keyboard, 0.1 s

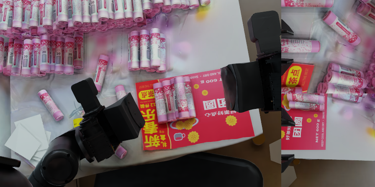R 51 722 184, -23 95 23, 97 20 14, 50. L -283 816 165, -4 86 51, 94 -13 30, 43. Camera 852, -26 94 23, 96 27 0

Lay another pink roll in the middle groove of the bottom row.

R> x1 L> f3 x8
